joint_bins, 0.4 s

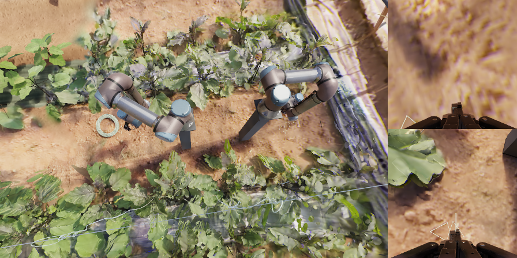R joints -38 -6 104 -181 -97 -52, -184 -710 361, -1 16 -99, 96 27 3, 1. L joints 185 12 92 -187 -88 23, -175 682 234, -2 -11 -99, -95 31 -1, 0. Camera 475 -292 2102, -30 4 -95, 14 99 0

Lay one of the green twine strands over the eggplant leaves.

128 129 127 130 127 143 0 129 131 125 130 127 113 1
